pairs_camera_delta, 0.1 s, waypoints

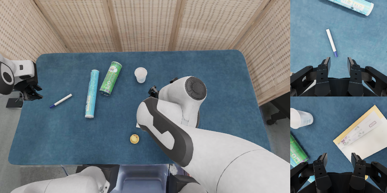R 47 28 734, -28 15 95, 58 81 4, 50. L -491 -19 718, 0 36 93, 32 88 -34, 36. Camera 878, -1 -36 -93

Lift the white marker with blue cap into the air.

R: position x=-9 y=-3 z=-32 rotation rx=+4.7 ry=-7.6 rz=-10.8 grip=-1 | L: position x=-28 y=+11 z=+52 rotation rx=-0.2 ry=-2.4 rz=-5.8 grip=+1
